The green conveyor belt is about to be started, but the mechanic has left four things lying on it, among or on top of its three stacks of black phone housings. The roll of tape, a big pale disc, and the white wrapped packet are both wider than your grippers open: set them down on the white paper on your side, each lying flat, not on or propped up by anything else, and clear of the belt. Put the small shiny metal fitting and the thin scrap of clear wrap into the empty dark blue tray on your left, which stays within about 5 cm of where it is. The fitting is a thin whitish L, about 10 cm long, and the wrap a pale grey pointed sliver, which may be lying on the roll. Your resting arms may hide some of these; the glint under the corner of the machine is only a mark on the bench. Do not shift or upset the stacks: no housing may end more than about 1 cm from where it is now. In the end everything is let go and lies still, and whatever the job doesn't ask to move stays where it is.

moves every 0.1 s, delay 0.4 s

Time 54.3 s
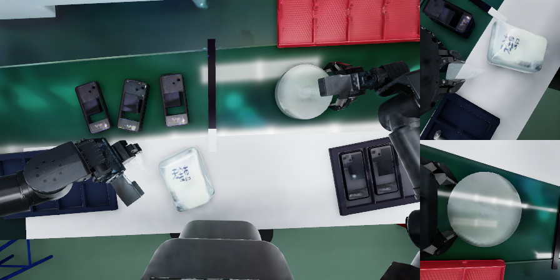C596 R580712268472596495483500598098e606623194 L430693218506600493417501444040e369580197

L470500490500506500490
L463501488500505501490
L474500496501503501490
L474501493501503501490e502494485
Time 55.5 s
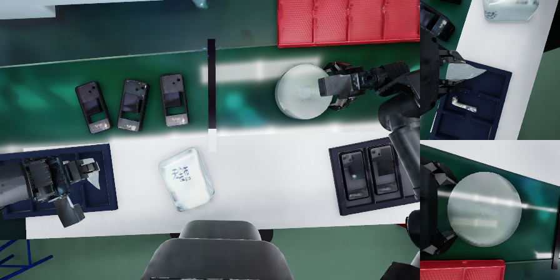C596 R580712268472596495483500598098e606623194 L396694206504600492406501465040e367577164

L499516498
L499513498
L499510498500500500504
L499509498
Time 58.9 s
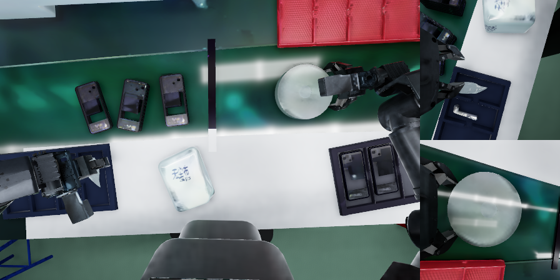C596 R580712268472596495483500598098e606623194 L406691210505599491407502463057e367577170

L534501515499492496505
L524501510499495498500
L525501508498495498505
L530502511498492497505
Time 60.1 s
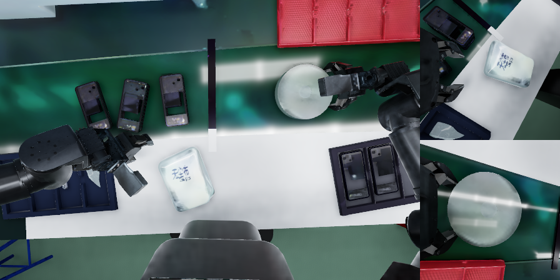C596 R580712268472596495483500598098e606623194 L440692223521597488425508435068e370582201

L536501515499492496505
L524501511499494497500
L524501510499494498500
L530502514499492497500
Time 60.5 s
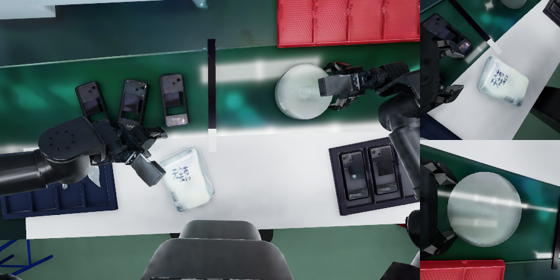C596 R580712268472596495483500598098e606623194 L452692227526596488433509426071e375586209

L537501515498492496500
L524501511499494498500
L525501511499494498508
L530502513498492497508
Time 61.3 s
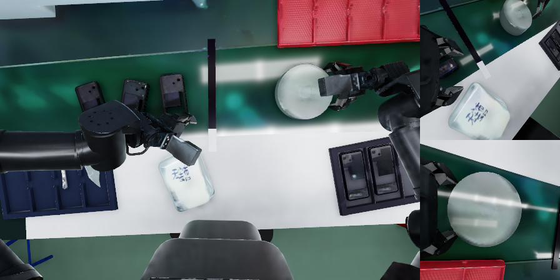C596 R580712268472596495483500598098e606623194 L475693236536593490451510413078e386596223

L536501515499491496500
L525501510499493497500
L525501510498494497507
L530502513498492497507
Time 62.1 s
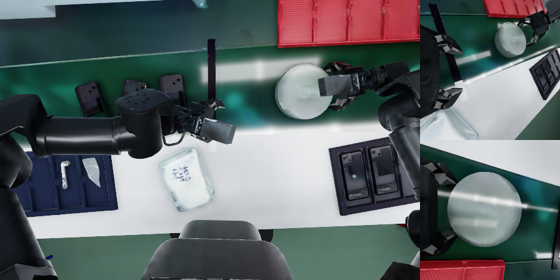C596 R580712268472596495483500598098e606623194 L498694245546589495473509404084e401609228

L537500513498491496500e528522498
L524501509498493497500e520516496
L526501508498493497507
L530502513498491497507
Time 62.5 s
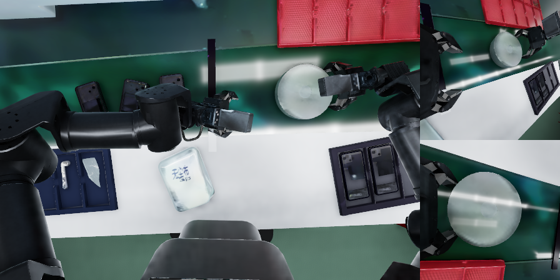C596 R580712268472596495483500598098e606623194 L509695249550587499484508402088e409615230

L537500513498491496505
L525501509498494497500
L522501508498494497500
L522501510498493498500
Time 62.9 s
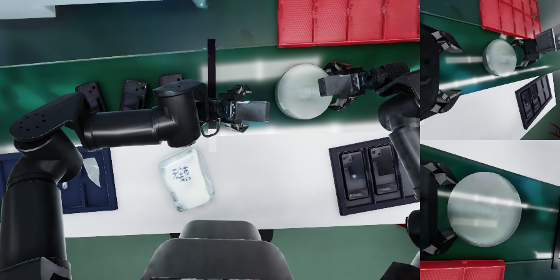C596 R580712268472596495483500598098e606623194 L521695254554584503496506400092e418621229

L523500508498494498500
L519500507498495498500
L514501505499496498500
L511500504499497499500
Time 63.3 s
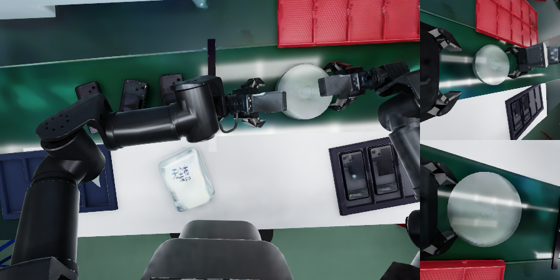C596 R580712268472596495483500598098e606623194 L531696258557582506506504400094e428625228

L510500503499498499505
L509499503499498499505
L508500502
L509500502500498499500
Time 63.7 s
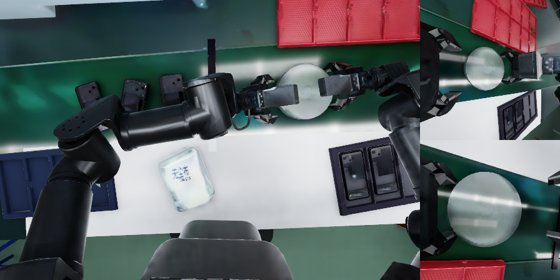C596 R580712268472596495483500598098e606623194 L538696260558581509513502401094e434627227

L509500503500498499500
L507500501
L504499501
L502499501
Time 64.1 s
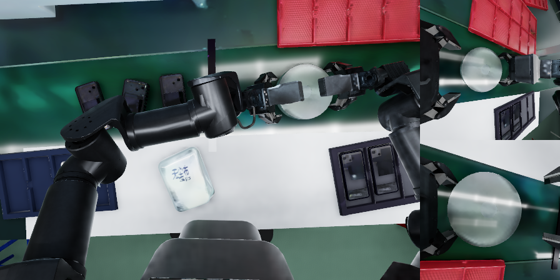C596 R580712268472596495483500598098e606623194 L541696261559580509515501401099e437627227

hold
hold
hold
hold
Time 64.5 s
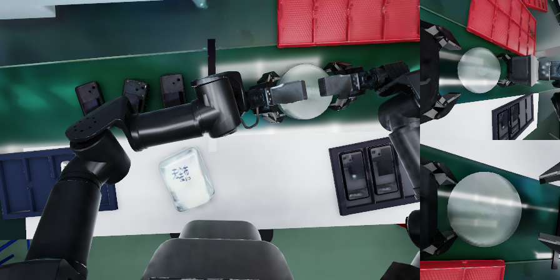C596 R580712268472596495483500598098e606623194 L543696262559580510516500401099e439628227

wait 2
L501509501500499499500
L501519501
L500532498
L500538497
L499528497
R498500499 L501519496
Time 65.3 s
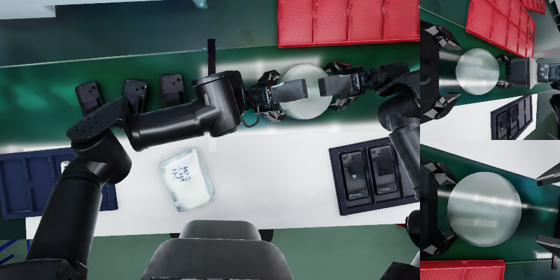C596 R580712268472596495483500598098e606623194 L544698263560579511517501401099e440628226

R496500499 L506513497
R492499499500499501495 L509506495499500499494
R489499499500498502495 L511498496499501498494
R487499499500498503492 L514492497500501497491
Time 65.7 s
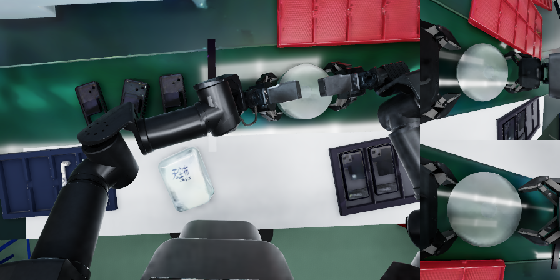C596 R580712268472596495483500598098e606623194 L544709263560579511518501402099e443630224

R484498499500498504492 L518488497501502496491
R483496499500498504491 L519485497501502496490
R482494499500498504490 L520483496501502496490
R482486499500498504490 L520475496501502496490
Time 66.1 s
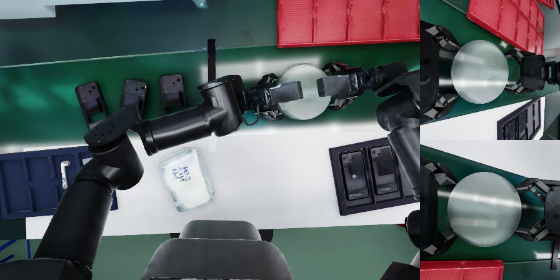C596 R579712268472596495482500598098e606623194 L545711263560579510518500402099e446630224

R483479499500498504490 L520467497501502495490
R484478500501498504490 L520465499502502494490
R484481501501498504490 L520468499502502494490e497493509
R484489499501498504490 L520475497501502494490e499494507
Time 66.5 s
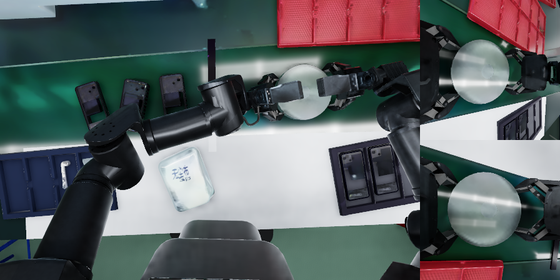C596 R579711268472596494483501598097e606623194 L545711262559580510518499402099e446630224

R483494500501498505490 L519479499502502494490
R483497499500497504490 L519482497502502494490
R483496499500497504490 L519483497501502495490
R483497499500498504504 L520483497501502495490
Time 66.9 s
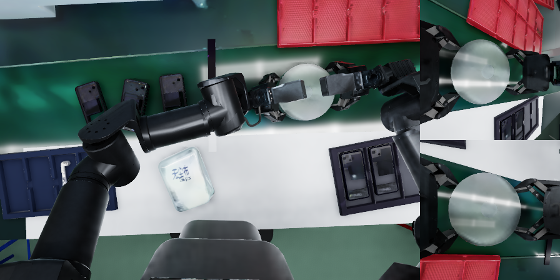C596 R579705268472596494483501598096e608621192 L545706262559580510518499402098e444629226

R483497499501498504500 L520483497501502495490
R483497499501498504490 L520484497501502495490
R484497499501498504490 L520483497501502494490
R484497499500498504504 L520483498502502494490
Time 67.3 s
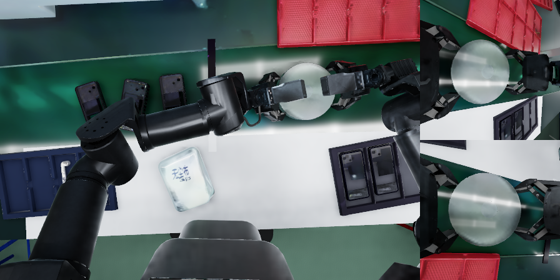C596 R579705268472596495482500598096e608621192 L545705263559580510518500402098e444628226

R484497499500498504500 L520483498502502494490
R482495492500498504500 L518482491502503494490
R480494484500499504500 L515481485501504494490
R477492472500501504500 L512480474501505495490
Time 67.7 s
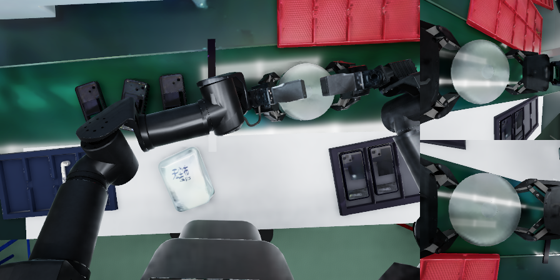C596 R579705268472596495483500598095e609621191 L545705262558581510518499402098e443628226

R475491464500502504500 L509479467501506495490
R476492465500501505500 L509480468501506494490
R476493464500502505500 L509481468500506494490
R475492462500503504500 L507482466500507495490
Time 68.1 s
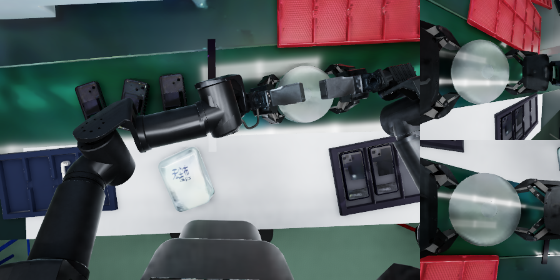C596 R578704264472596495484500599095e610620188 L544704260559580510516500401098e441628226

R475492463499502504500 L507483467500507495490
R476493463499503505500 L508484467500508495490
R475493461500504505500 L507485466500509495490
R476494462500504504500 L507486466500509495490
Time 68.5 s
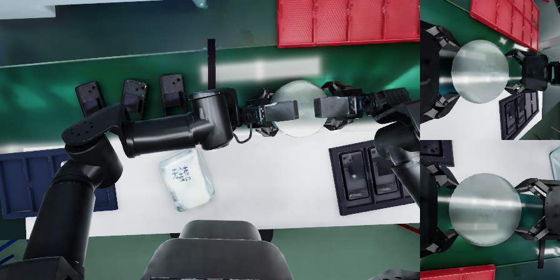C596 R574702252472596498491500600095e614617178 L539702250559580506510500401098e434629224

R475494463500505504500 L506487467500509495490
R475493462500505504500 L506487466500510494490
R476494464500505504500 L506487467500509494490
R476495464500506504500 L506488466499510495490
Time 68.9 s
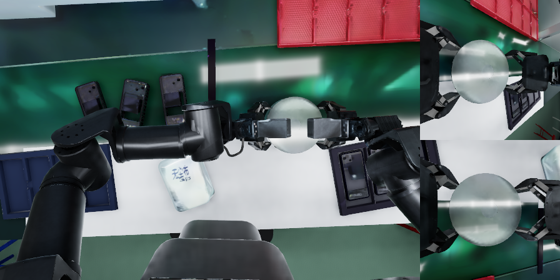C596 R570701239472596500499500600094e616613167 L535701239559580501502500400098e428629223

R476495463501507504500 L506488465499511495490
R477495466501507505500 L507488467499511495490
R476495467501507505500 L507489466499511495490
R476495467501508504500 L506490466500512494490
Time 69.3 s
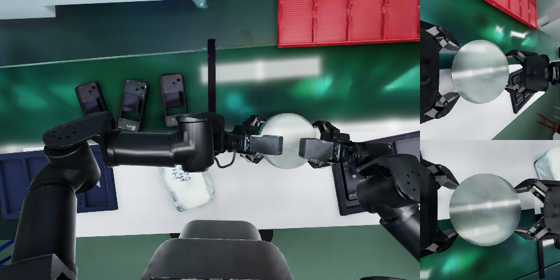C596 R566701225472596503509500600094e615609156 L531701229560580495492500400098e423629222

R476496468501508504500 L506490465499511495490
R476498468501508504500 L505493464498512495490
R476500469501508504500e488492476 L505495464498512495490
R478499478501505504500e492494484 L507494470498509495490e499503496
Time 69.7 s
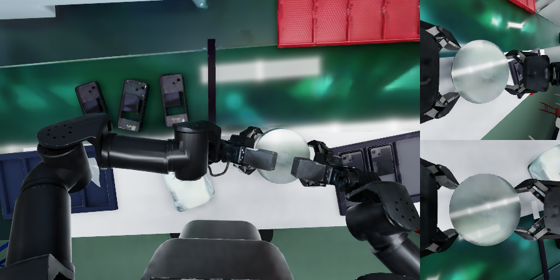C596 R561702211472596507522499598094e611606145 L527702220558580488479500402098e420627222

R481501488501503504500 L509496476498507496490e502505495
R483504492501503504500 L511499478498506495490
R487505496501501503509 L510500483498504496504
R491504500501500503500 L508499487498502496500
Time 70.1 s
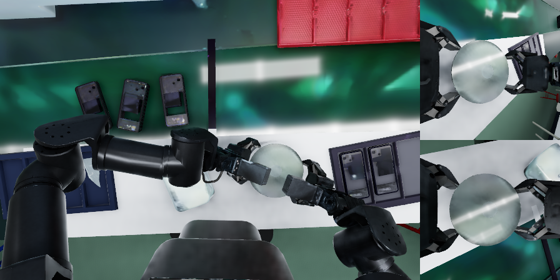C596 R557704198473596510534499594093e606603134 L524704211557580480467500406098e418626223

R495503503502499502514 L506499493499501497507
R498502502 L503500496
R499501503501499501496 L502499497
R504502502500500499495 L499501498500500500514
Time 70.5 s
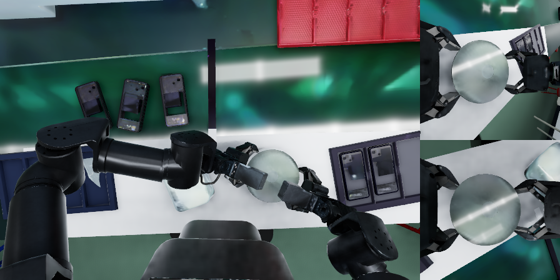C596 R555707193473596511538500593093e604603131 L523707207556580477463500407097e417627221

R505502502 L497503499
R506503501 L496504500
R507504500 L495505501500499501494
R508504500500500498500 L493506501500499502494
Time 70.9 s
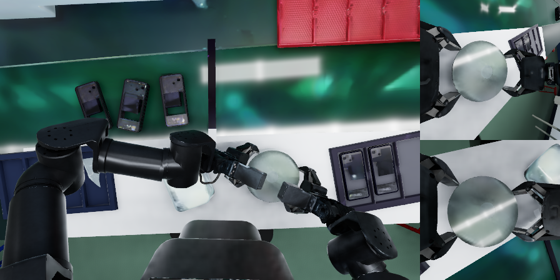C596 R554708193471595511537500593101e603603131 L523708207557579477462500407097e417627221

R509504502 L494506501500499502495
R508502503 L495504500
R506501504 L496503499
R505501504 L497502498
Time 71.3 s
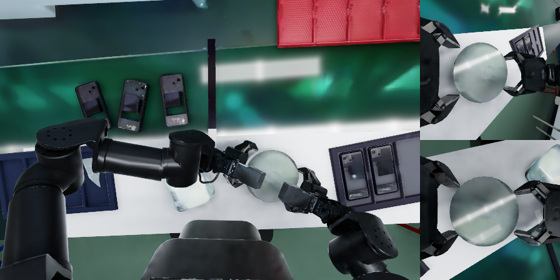C596 R555709192471595511537501593099e603603131 L523709208557579477463500407102e417627221

R505501504 L497502498
R505501504 L498502498
R505501504 L498501498
R504500504 L499501499
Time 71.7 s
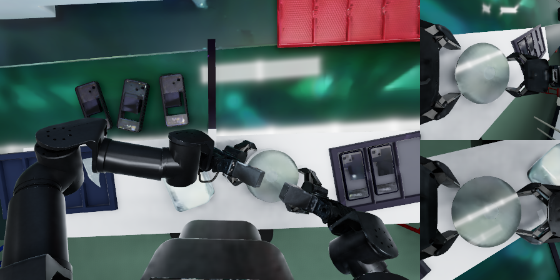C596 R555710192471595510538501593099e604603131 L522709208556580478463500407100e416627221

R503500503
R502500502
hold
hold
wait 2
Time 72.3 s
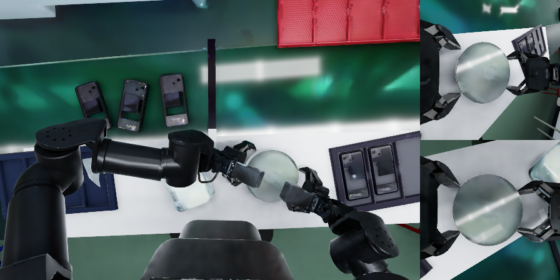C596 R556710192472595511537501593099e604603131 L521710208556580478463500407100e416627221

R502491499 L497491501
R504481499 L495481501
R507465496 L493464505
R510454493 L491452508501501499500
R509460492499500499500 L493458508
R506471492 L495469507
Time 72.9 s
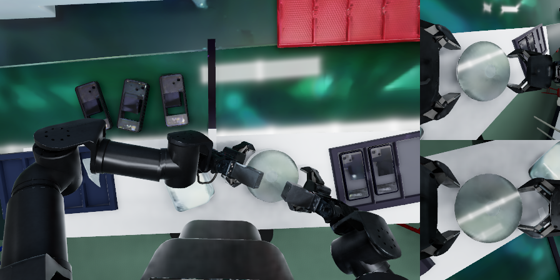C596 R558706193473596512537499593099e605599131 L520707207555580477463499407100e414625221

R502486494 L498484504
R500495496 L500493504
R499499497 L500498502
R499499498 L500498501
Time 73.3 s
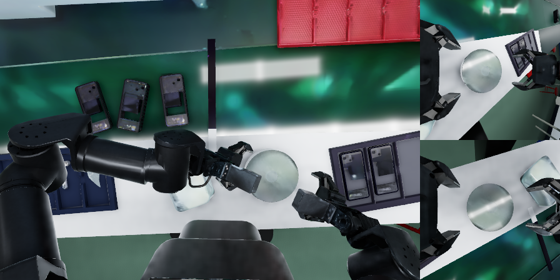C596 R561692192474596512538499593099e608590128 L517693209556580477463499407100e410621224

R499500498 L501498501
R498500498 L501498501
R498500498 L501499501
hold
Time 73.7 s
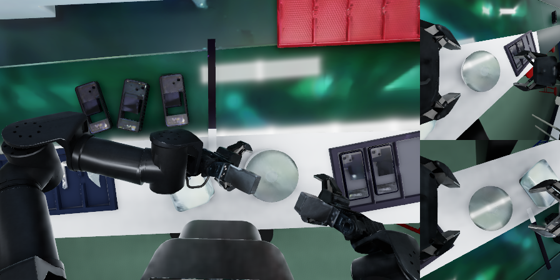C596 R561690191474596511538499593099e608587127 L516691209556580477463500407100e408620224

hold
hold
hold
hold
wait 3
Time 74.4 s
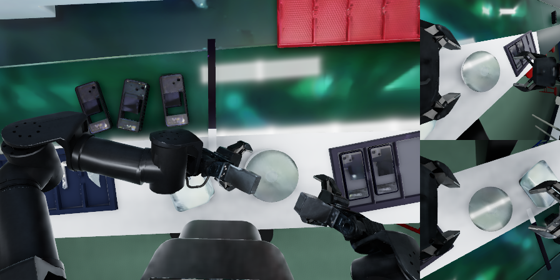C596 R561690191474596511538500593099e608587127 L516691209556580478463500407100e408620224

hold
hold
hold
hold
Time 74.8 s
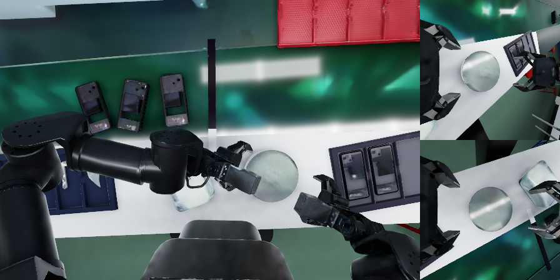C596 R561690191473596511538500593099e608587127 L516691209556580477463500407100e409620224

hold
hold
hold
hold
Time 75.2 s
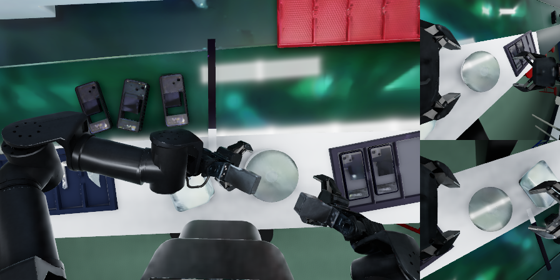C596 R561690191473596511538500593099e608587127 L516691209556580477463500407100e409620224

done
